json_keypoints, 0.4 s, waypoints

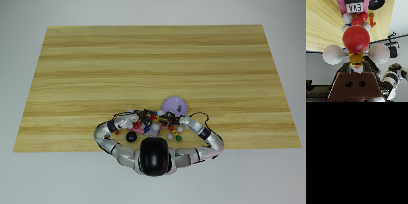R 224 -31 284, 23 87 -44, -94 32 15, 22. L 239 19 277, 16 -63 -76, 67 -49 55, 45. Camera -25 -7 1230, 36 2 -93, 1 -100 -2
{"right": {"points": [197.1, -135.8, 336.4, 243.9, -37.9, 281.1, 204.9, -24.7, 287.1]}, "left": {"points": [219.9, 95.1, 367.7, 261.1, 3.1, 294.9, 217.2, 35.2, 258.7]}}

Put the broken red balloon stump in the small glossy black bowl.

{"right": {"points": [197.2, -135.9, 336.2, 234.0, -34.9, 282.1, 215.3, -28.4, 285.0]}, "left": {"points": [220.0, 93.5, 364.2, 247.6, 13.0, 279.0, 233.9, 22.8, 267.8]}}
